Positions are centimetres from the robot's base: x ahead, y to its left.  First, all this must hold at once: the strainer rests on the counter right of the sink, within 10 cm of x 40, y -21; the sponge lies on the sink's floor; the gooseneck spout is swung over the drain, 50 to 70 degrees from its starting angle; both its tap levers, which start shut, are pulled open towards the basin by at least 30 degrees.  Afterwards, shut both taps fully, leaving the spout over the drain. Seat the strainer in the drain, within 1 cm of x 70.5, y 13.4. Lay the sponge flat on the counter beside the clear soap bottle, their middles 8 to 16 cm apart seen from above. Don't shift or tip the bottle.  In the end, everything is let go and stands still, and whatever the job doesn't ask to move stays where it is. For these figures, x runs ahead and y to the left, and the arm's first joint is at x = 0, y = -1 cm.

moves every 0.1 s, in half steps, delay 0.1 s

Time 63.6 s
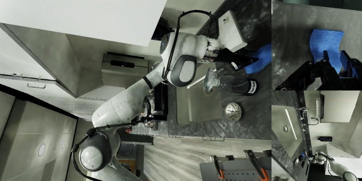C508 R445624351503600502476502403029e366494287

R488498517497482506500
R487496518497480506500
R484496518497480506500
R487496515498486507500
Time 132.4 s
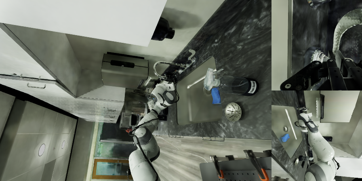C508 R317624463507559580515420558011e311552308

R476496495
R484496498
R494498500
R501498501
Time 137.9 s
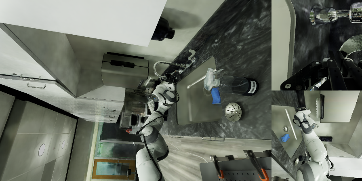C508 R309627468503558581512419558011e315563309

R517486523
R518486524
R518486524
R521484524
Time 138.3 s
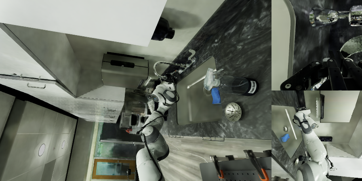C508 R308627468502558581512419558010e316563310

R524484524
R525484526506500497500
R527484524506500497500
R528482526506500497500e541514513
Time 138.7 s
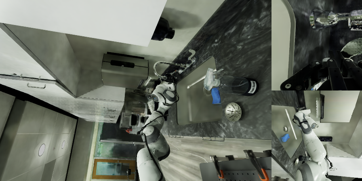C508 R307627469502559581513420558010e317564310

R500500500500500500500
hold
R497496489
R497490491
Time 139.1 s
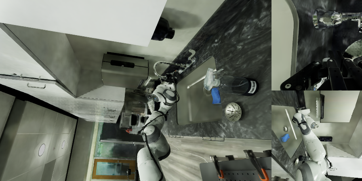C508 R307629469503560580512420559011e317565310

R500488492e482482496
R500484494e484484496
R500484497
R501486499
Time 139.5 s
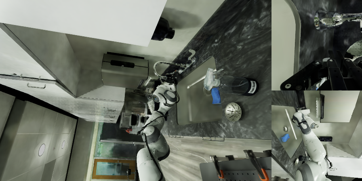C508 R306629468502559581514420558011e316564310

R507490499
R510490499
R507490499
R501490499
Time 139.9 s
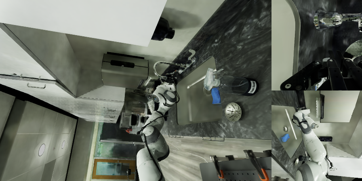C508 R307629468502559581513420558011e315564309

R496494499
R496498499
R496502499
hold
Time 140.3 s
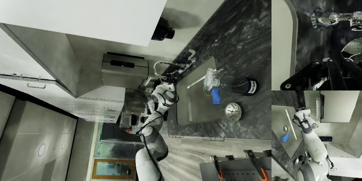C508 R307627468502559581512420558011e315562309

hold
hold
hold
hold
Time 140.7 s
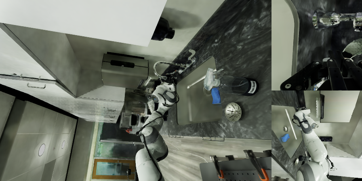C508 R307628467502559581513420558011e314562309

hold
R507494473500498497500
R512490444
R514490434
R515496415489490489500
R521498404482482479500
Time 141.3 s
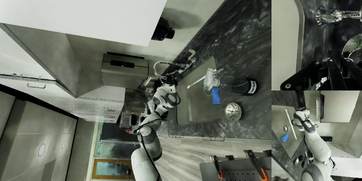C508 R308627462501557582511418556011e313554309

R525498417483484480500
R531500423482480473500
R533506425481474469500
R539514423478470463500
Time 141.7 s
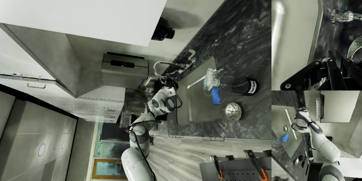C508 R308627452500561579496421561011e314539308

R546518421479470462500
R553518420478468463500
R555518419476468464500
R560520416475466466500
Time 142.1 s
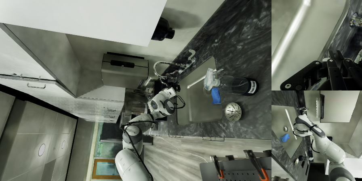C508 R310630442499569573471430565011e317529307

R563522416472464469500
R566526413469464471500
R570528412466464474500
R576530412463464480500
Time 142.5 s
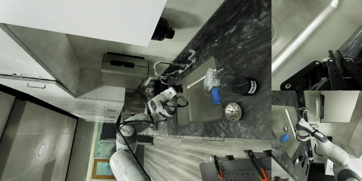C508 R314634431498576565447444564011e322520305

R577532410462464481500
R582532412462464484500
R583532413462464484500
R583534413461464485500
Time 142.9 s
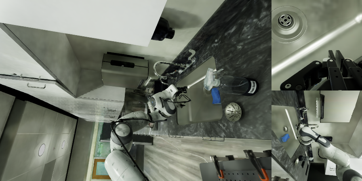C508 R321639419494586550430460559011e330513304

R582534415459466484500
R582536415461466483500
R583536416462466484500
R585538415463466483500
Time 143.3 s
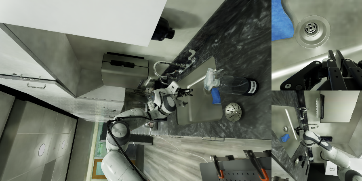C508 R328643407492594532416476548011e337508302

R584536420465470484500
R576526440472480486500
R571522447476484487500
R570520454478486488500
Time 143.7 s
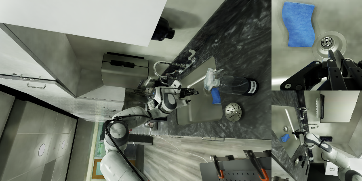C508 R333648397493598517407487534011e341507301

R570518457479488487500
R571516461480492488500
R568512470483496488500
R567510474486498489500
